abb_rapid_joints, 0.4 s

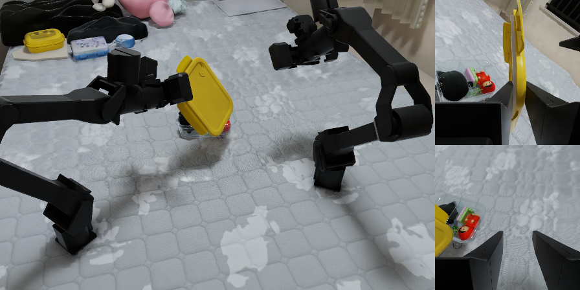R joints -54 46 54 -53 -11 -5, 239 -284 235, 70 17 -69, 16 -98 -8, 28. L joints 2 57 32 8 5 -29, 204 19 219, 51 -80 -30, -64 -59 48, 8. Camera -574 164 680, 75 -23 -62, -29 -96 0
T_ROB_R: MoveAbsJ [-54.1,46.0,54.0,-52.7,-11.1,-4.7], vmax, fine, tool0;
T_ROB_R: g_MoveTo 28.5;
T_ROB_L: MoveAbsJ [2.2,57.3,32.4,7.8,4.7,-29.0], vmax, fine, tool0;
T_ROB_L: g_MoveTo 8.0;

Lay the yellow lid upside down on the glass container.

T_ROB_R: MoveAbsJ [-65.2,47.7,52.6,-50.2,-20.8,-18.9], vmax, fine, tool0;
T_ROB_R: g_MoveTo 28.2;
T_ROB_L: MoveAbsJ [8.6,73.4,27.3,34.7,5.5,-56.2], vmax, fine, tool0;
T_ROB_L: g_MoveTo 0.0;
